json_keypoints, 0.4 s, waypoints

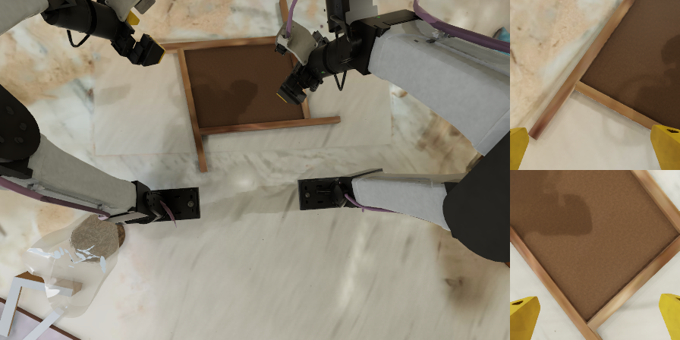R 299 -128 169, 24 36 -90, 82 -57 -1, 93. L 406 215 172, 29 -45 -85, -81 -59 4, 94. Camera 57 3 673, 3 -4 -100, -7 -100 4
{"right": {"points": [269.6, -171.5, 277.1, 252.4, -95.6, 169.6, 345.4, -160.4, 168.7]}, "left": {"points": [371.6, 268.2, 273.6, 360.4, 181.2, 174.0, 451.9, 248.3, 169.7]}}

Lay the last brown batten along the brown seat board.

{"right": {"points": [264.6, -174.4, 283.1, 247.6, -98.5, 175.3, 340.6, -165.2, 174.5]}, "left": {"points": [374.1, 274.9, 276.9, 367.5, 189.3, 175.5, 458.1, 258.5, 175.2]}}
